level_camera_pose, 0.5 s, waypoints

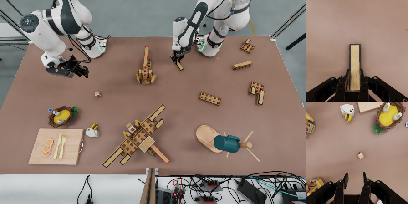R -442 659 416, 0 100 1, -98 0 21, 43. L 203 921 706, 11 97 -23, -90 0 -43, 31. Camera 939, -2 94 34, 100 2 0
R390665354500600501402500521043 L551730427511597477410500457031

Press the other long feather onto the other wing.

L550725426511597477410500457000
